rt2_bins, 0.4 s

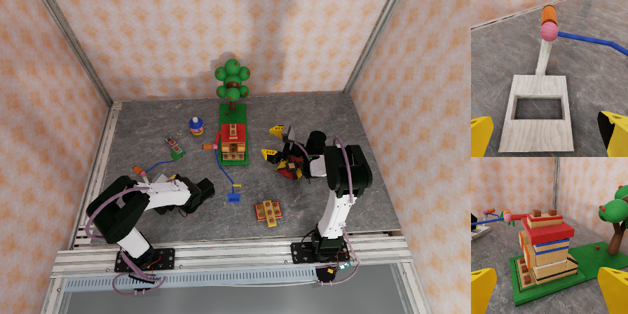R 388 -153 136, 41 91 -3, 91 -40 4, 92. L 234 252 58, 54 65 -54, 79 -61 6, 93. Camera -175 4 956, 52 -3 -85, -5 -100 0

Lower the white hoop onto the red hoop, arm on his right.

0 128 128 127 129 128 128 2 128 128 128 129 128 128 1
